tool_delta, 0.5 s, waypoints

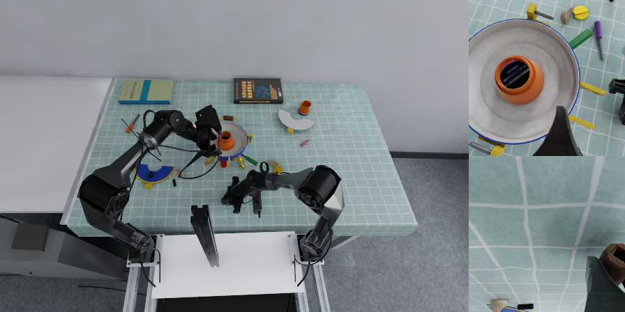R -13 939 366, -51 86 -1, 3 0 -100, 19. L -53 728 491, 53 83 17, 28 2 -96, 58. Camera 968, 1 85 52, 100 -2 0

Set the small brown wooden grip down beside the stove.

R502502504500501500481 L500500500500500500500
